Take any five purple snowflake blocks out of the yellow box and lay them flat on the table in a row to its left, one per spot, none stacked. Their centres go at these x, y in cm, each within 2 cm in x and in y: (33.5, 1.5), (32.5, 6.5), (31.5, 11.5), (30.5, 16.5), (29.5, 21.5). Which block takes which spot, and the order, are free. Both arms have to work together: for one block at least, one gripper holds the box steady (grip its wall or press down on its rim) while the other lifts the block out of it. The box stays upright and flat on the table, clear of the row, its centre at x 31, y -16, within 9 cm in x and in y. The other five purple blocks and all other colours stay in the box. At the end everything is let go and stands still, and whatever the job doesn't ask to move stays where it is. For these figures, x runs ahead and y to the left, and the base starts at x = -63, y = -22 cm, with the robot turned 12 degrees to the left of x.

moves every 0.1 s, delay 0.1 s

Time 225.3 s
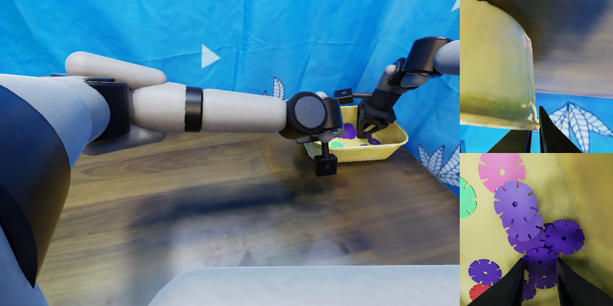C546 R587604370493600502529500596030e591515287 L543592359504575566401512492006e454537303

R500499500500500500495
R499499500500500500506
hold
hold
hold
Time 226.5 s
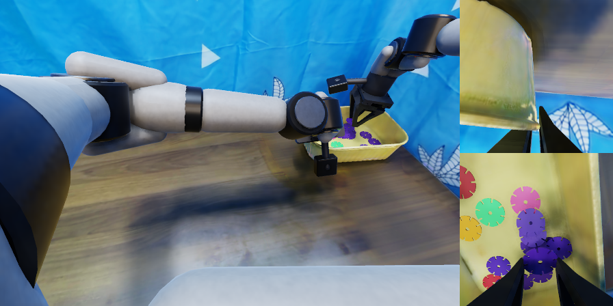C546 R578593370493600502512499599030e589510285 L543592359504575566401512492006e454537303

R462475501499480499500
R462479501500481499500
R463482501500482499500
R464488501500484500500
R466493501500485500500
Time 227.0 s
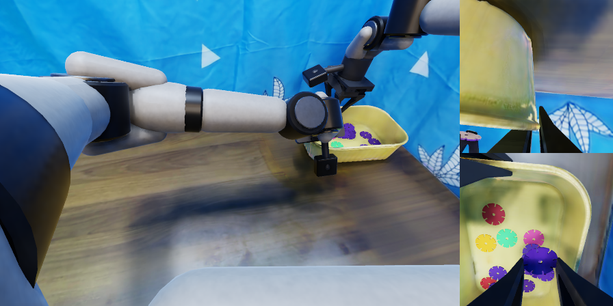C546 R560584370494600499481500598030e585506286 L543592359504575566401512492006e454537303

R467498500500486500500
R466498500500486500500
R466498499500486499500
R467499498499487499500
R467500495499491500500
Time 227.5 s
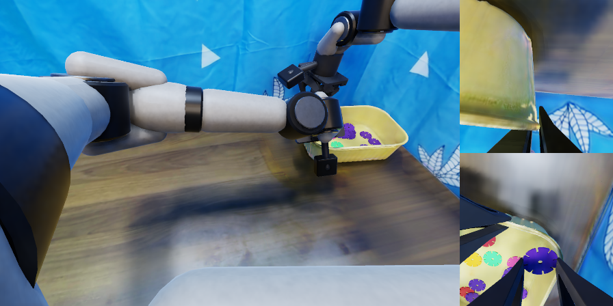C546 R543583370495600498456500590030e580506290 L543592359504575566401512492006e454537303

R467500493500495500500
R469500490
R468499489
R468498489
R469499489e494499504
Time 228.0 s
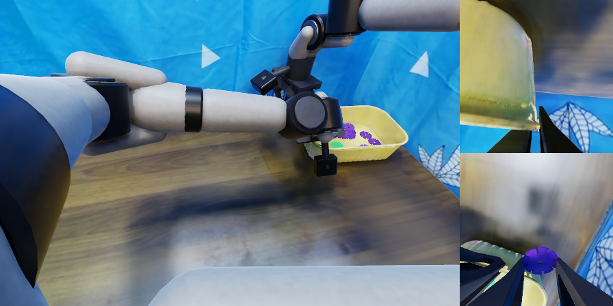C546 R529583366495600497452500588030e576506292 L543592359504575566401512492006e454537303

R469499489e493500505
R468499489
R469500489
R467501488
R467499489
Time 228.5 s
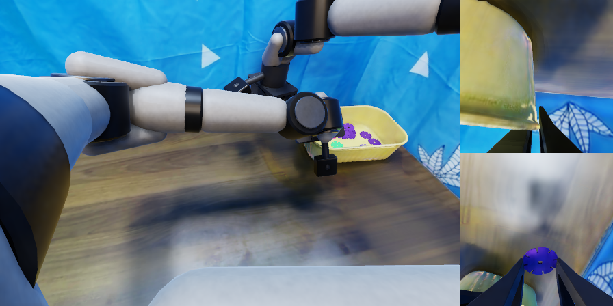C546 R515584360496600497452500588030e572506294 L543592359504575566401512492006e454537303

R468499489
R470501489
R473504490
R481512493
R487520495
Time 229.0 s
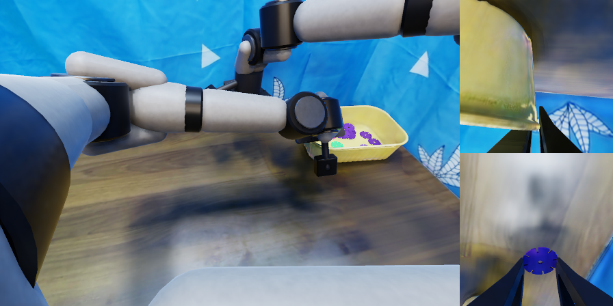C546 R501586355496600498452499588030e566507297 L543592359504575566401512492006e454537303

R494525498
R498527498
R501520501
R500516501
R500513501
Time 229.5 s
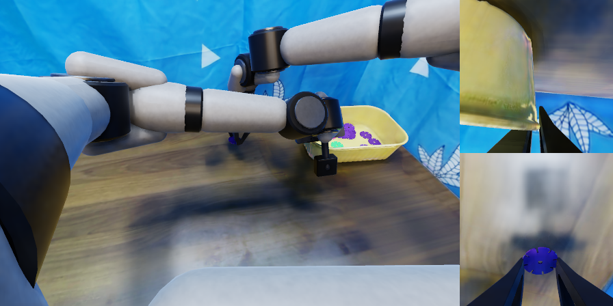C546 R499596354495600498452500587030e564511299 L543592359504575566401512492006e454537303

R500512500
R500510501
R500508501
R500507501
R500506501
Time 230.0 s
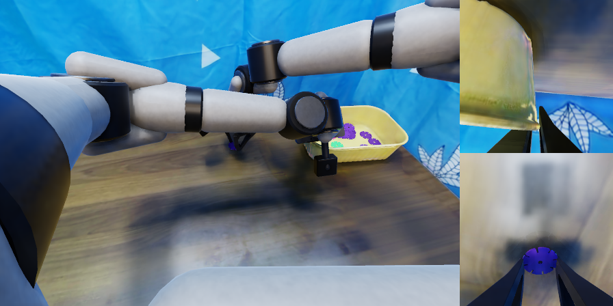C546 R499601354495600497452500587030e563514301 L543592359504575566401512492006e454537303

R500506501
R500506501
R500506501
R500503501
hold
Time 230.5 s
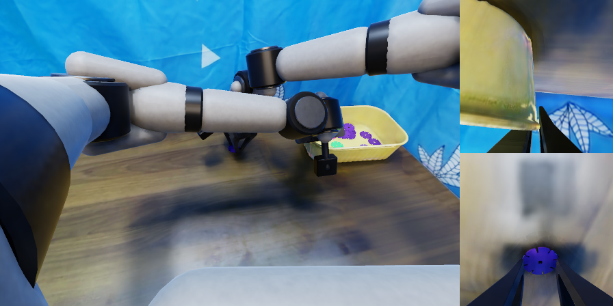C546 R499604354495600497452500587030e563515301 L543592359504575566401512492006e454537303

hold
hold
L500499500500500500528
L500499500500500500528
L500497501500500500519
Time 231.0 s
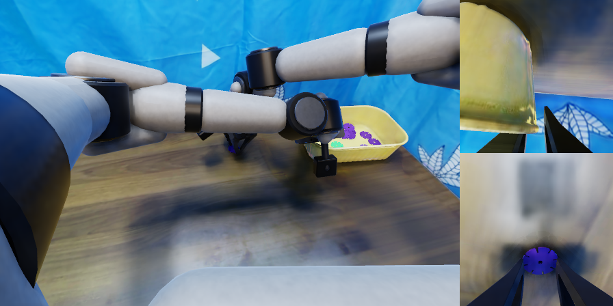C546 R499604354495600498452499588030e563516301 L543593359504575566401512492023e454537303

L501496502
L501497502
L500498502
L501497501
L501493493
